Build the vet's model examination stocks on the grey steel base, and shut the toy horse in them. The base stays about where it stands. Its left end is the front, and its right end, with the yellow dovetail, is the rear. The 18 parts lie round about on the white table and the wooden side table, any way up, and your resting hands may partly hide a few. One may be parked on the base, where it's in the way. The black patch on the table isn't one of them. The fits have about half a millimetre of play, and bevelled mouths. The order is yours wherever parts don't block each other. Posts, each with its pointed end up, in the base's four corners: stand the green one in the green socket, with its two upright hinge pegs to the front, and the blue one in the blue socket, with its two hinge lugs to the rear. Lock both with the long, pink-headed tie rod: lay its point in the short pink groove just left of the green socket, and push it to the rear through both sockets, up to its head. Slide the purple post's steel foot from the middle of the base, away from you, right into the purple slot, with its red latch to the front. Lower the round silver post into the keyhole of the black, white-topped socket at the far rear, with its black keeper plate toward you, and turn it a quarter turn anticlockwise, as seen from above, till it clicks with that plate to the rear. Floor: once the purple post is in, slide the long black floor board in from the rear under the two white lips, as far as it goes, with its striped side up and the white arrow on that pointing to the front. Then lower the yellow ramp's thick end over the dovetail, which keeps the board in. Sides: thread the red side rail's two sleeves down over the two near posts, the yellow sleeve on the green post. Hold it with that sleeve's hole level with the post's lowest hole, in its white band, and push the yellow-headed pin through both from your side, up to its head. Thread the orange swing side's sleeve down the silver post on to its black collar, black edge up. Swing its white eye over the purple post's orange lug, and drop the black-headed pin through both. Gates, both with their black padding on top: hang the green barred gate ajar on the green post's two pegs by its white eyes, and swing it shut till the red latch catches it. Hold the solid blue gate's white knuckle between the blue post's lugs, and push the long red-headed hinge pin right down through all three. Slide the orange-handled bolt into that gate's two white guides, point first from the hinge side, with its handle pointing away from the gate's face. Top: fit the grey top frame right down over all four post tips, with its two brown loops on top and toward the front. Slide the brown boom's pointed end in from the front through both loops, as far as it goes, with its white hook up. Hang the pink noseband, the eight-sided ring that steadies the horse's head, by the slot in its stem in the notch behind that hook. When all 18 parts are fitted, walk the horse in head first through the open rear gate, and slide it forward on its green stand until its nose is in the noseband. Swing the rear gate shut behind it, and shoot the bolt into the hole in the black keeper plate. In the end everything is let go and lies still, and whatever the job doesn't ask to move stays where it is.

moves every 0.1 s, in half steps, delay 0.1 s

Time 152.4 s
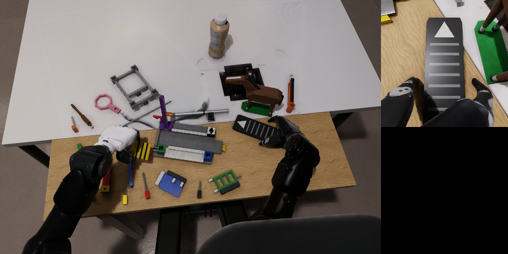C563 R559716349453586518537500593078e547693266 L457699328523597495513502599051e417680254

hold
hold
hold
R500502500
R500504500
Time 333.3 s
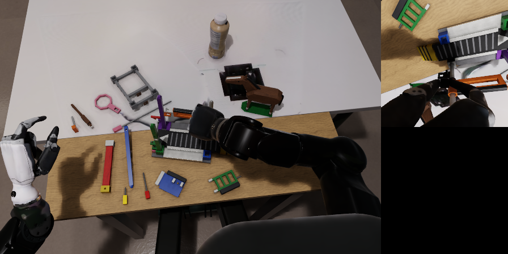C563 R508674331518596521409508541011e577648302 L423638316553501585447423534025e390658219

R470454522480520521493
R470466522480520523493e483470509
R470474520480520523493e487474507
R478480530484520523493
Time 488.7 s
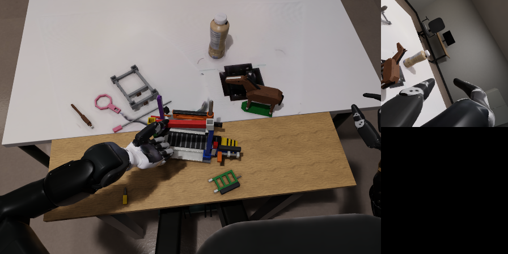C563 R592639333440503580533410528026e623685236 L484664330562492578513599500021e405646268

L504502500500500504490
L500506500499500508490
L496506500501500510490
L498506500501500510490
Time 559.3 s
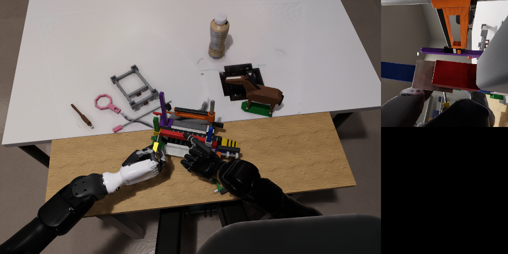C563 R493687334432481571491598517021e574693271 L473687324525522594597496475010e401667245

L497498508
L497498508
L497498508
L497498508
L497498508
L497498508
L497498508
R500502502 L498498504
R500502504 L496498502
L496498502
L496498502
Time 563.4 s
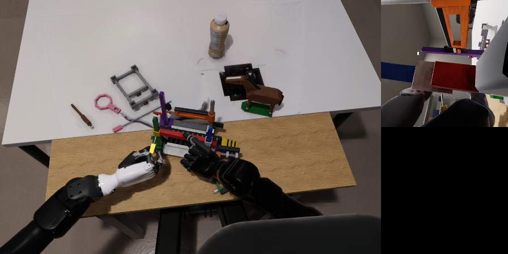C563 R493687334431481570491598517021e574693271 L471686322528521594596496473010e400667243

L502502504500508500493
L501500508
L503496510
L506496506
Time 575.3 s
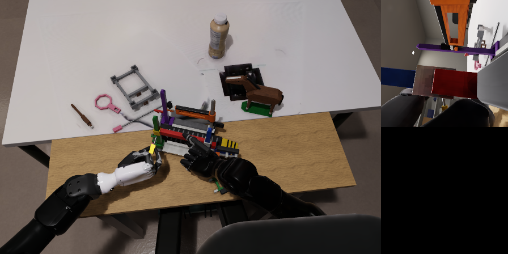C563 R492688334431485571495599516021e573691273 L471689323530521593595495470010e401668244

L500502504
L502500506
L502500506
L504498506
L504498506
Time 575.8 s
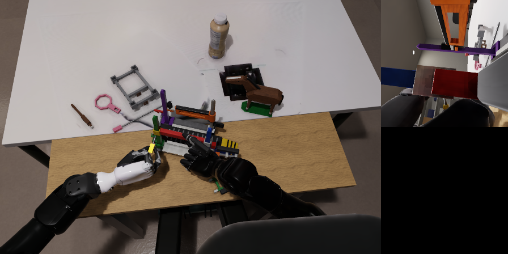C563 R492688334431485571495599516021e573691273 L470689324530521593595496470010e401668244

L503498508
L503500508
L504500506e510512503
L506500506e510512503
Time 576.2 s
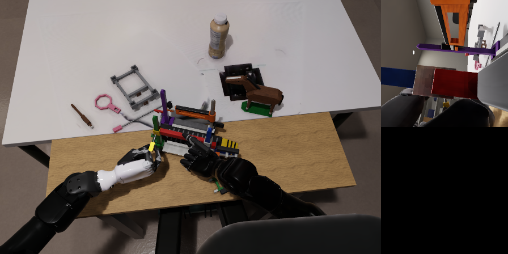C563 R492688334431485571495599516021e573691273 L471688325530520593595496470010e402669245

L504500506
hold
hold
hold
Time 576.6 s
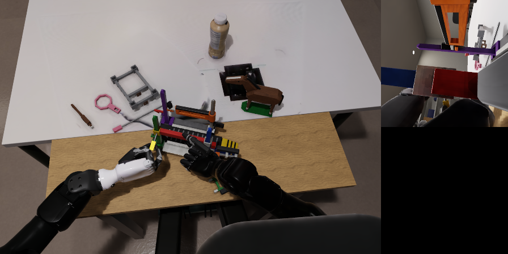C563 R492688334431485571495599516021e573691273 L471689326530521593595496470010e403670245

hold
L502502502
L502502504
L502502504
L502500504
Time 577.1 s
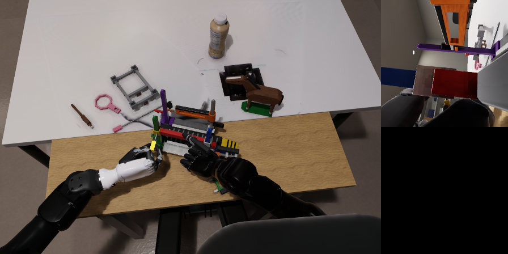C563 R492688334431485571495599516021e573691273 L471689326530521593595496470010e403670246

L502498506
L502498506
L500500500
L500500500
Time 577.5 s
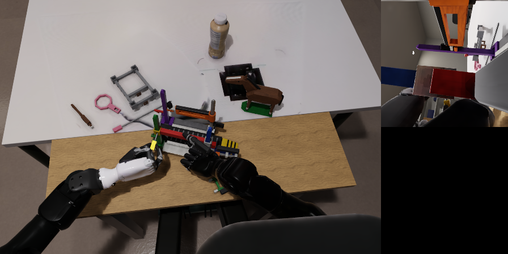C563 R493688334431485571495599516021e573691273 L471689326531521593595496469010e403670246

hold
hold
L498502502
L498504502
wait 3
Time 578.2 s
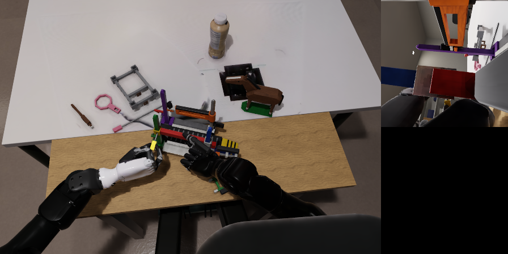C563 R492688334431485571495599516021e573691273 L471690326531521593595496469010e403670246

hold
L496500498
L494502496
L496500496
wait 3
L498500500
L498500502
L500498504
L502498504
L502498506
L502498506
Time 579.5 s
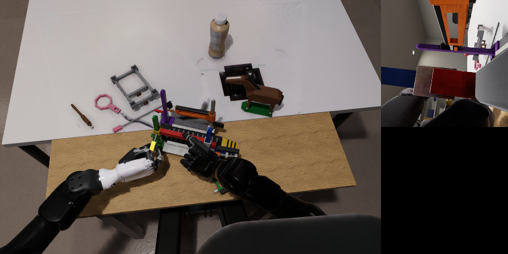C563 R492688334431485571495599516021e573691273 L470690327530521593595496470010e403670246

L504498506
L504500506
L504500506
L502498506
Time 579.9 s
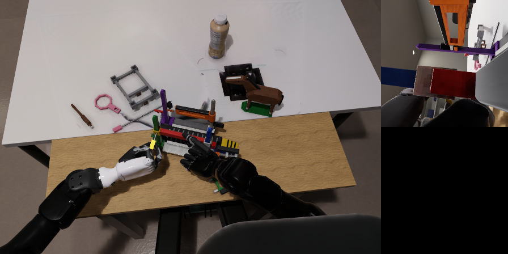C563 R492688334431485571495599516021e573691273 L471690328530521593595496470010e404671246

L502498504e508510501
Le506510498
hold
hold
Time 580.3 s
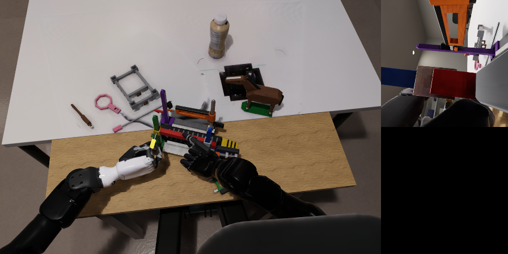C563 R492688334431485571495599516021e573691273 L471690328530521593595496470010e404671246

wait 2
L502500502
L502500504
L502500506
L500500500
hold
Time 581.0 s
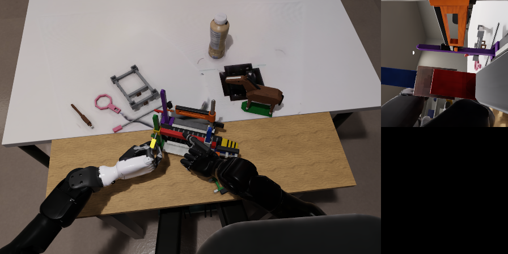C563 R493688334431485571495599516021e573691273 L471690328531521593595496469010e405671246

hold
hold
R500498500 L500500502
R500498500 L500498502
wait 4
R500496500 L500496502
R500494500 L500494500
R500494500 L500494500
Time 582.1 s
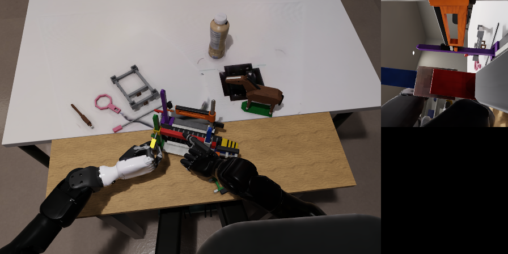C563 R493688334431485571495599516021e573691273 L471690328531522593595496470010e405671246

R500494500 L498496502
R500494500 L498496502
R498494500 L500496502
R498496500
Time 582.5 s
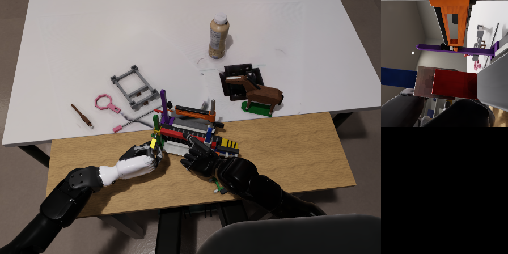C563 R493688334431486571496599516021e573691273 L471690328531522593595496470010e404671246

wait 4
L498498496
R498498500 L496498494
R498498500 L498498494
R498500502 L498500496
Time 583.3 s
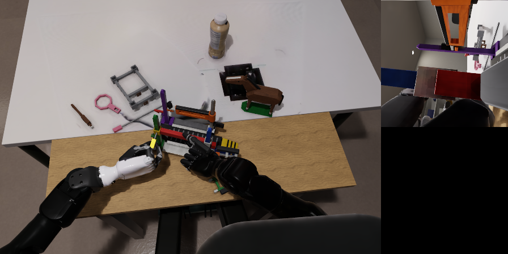C563 R492687334431485571495599516021e573691273 L471689328530521593595496470010e404671246

R500504502 L498506494
R502506502 L500506494
R502506502 L500506494
R502504502 L500506496
R500504500 L500504496
L500504496
L500504498
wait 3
R502504500 L500504500
R502506500 L502506500
R502506500 L502506500
R502508500 L502506500
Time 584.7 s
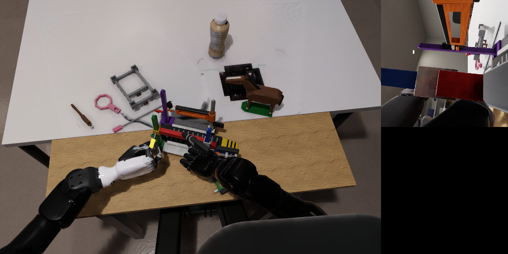C563 R492687334431485570495599516021e573691273 L470690328530521593595496470010e404671246

R502506500 L502504500
R502504500
hold
hold
L502502500
R502502500 L504502498
R500502500 L504502498
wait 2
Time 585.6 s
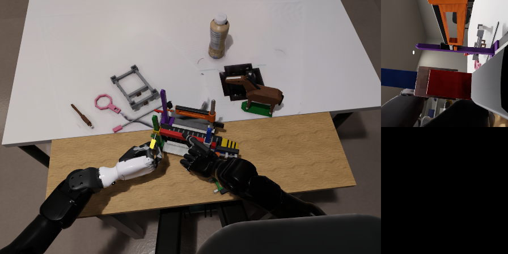C563 R492688334431485571495599516021e573691273 L471690328530521593595496470010e405672246

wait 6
L500502502
L502502504
L504500504
L504500504
L500500500
hold
L498500500
L498498498
L496496498
L496498498
R500500500500500500522 L496498500
R500500500500500500522
R500500500500500500515
hold
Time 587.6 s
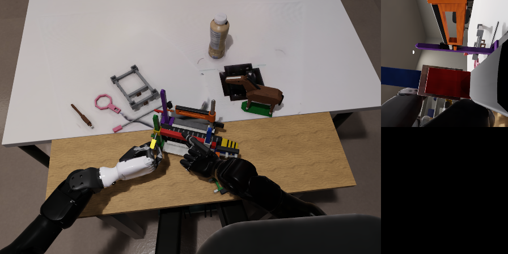C563 R492689334431485570495599516032e573691273 L471690328530521593595496470010e405672246

hold
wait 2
R497500488
R494500477
R494502471
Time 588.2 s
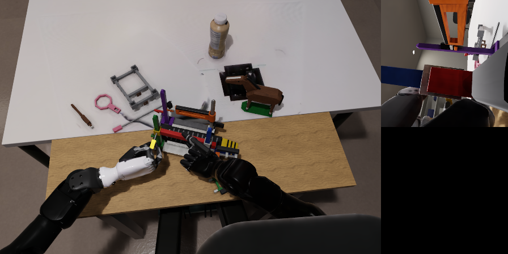C563 R492688333431484571495598517032e573691273 L471690328530521593595496470010e405672246

R494504479
R497502486
R499502486
R497502484
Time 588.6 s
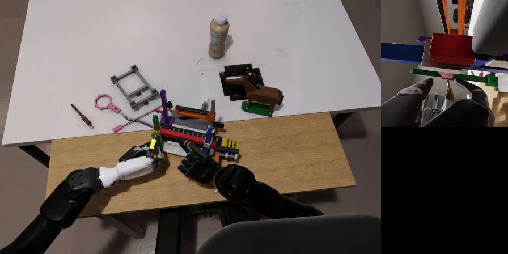C563 R490688329431484570494599516032e573692272 L471690328530521593595496470010e405672246

R497502486
R497502486
R499500488
R500498494
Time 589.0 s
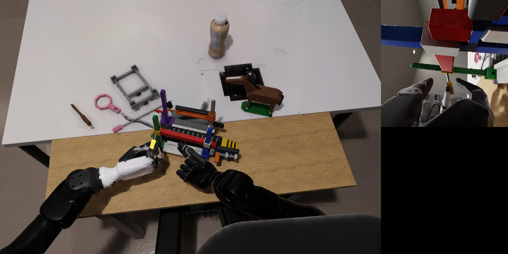C563 R490689326431485570494599516032e574692272 L471690328530521593595496470010e404672246

hold
hold
hold
hold
hold
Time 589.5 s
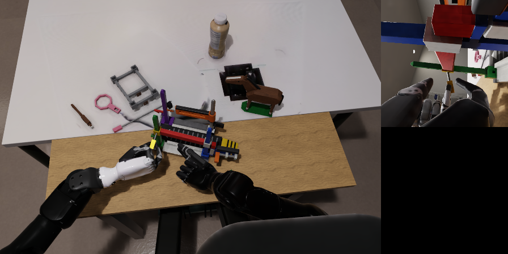C563 R490689326431485570495599516032e574691272 L471690328530521593595496470010e405672246

hold
L502500502
L502500506
L503500508
L503498508
L503500508
L505500508
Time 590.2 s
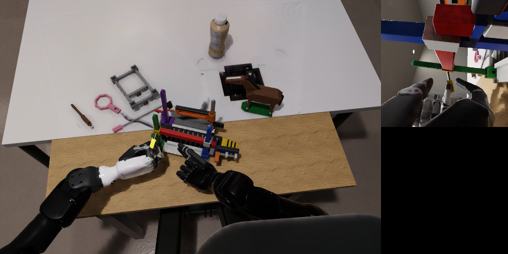C563 R490689326431485570495599516032e574691273 L471690328531521593595496469010e405671246

L500500500
hold
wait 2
L502498500490498503493
L502494500482496505493
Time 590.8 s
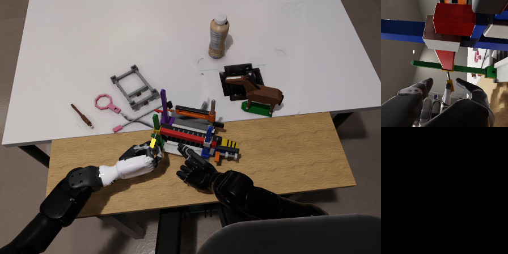C563 R490689326431485570495599516032e574691273 L471690328530524592595495470010e404671247

L502492500479496508493
L502494500479494508493
L502492500477494508493
L502492500477494508493
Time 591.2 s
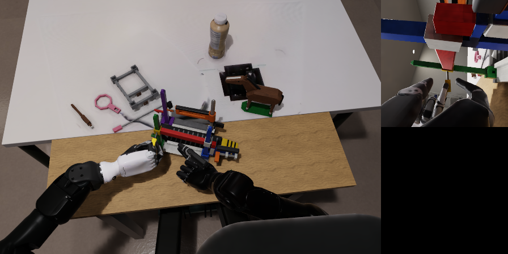C563 R490689326431485570495599516033e574691273 L471688328524542588597494476010e402666249

L502496500487498507493e488466519
Le491474511
hold
hold
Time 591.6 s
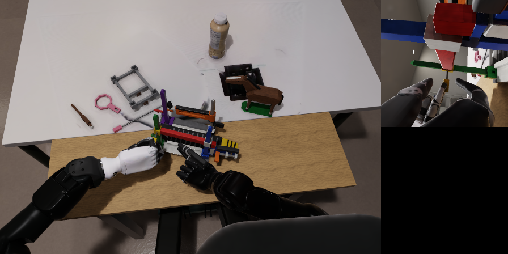C563 R490689326431485570495599516033e574691273 L472688328523545586597496477010e401662251

hold
hold
L502502502
L502500506
L499500508
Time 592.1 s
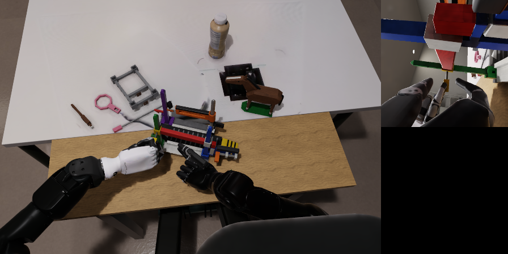C563 R490689326431485570495599516033e574691273 L472688328523545586597496476010e401662252

L500500500
L500500500
hold
hold
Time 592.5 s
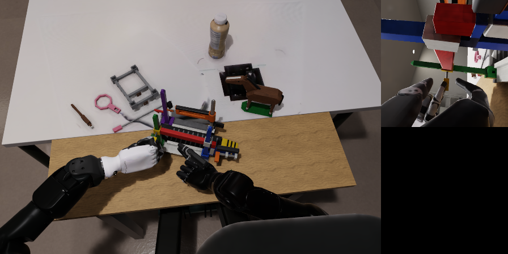C563 R490689326431485570495599516033e574691273 L471688329523545586597496477010e401661252

hold
L502500502
L502500506
L503498508
L503500510e496474520
L503500510e496470522
L501500508
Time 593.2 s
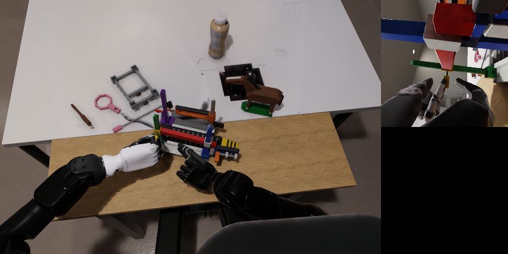C563 R490689326431485570495599516033e574691273 L472688330523545586597496477010e401660254

L501498510
L500500500
hold
hold
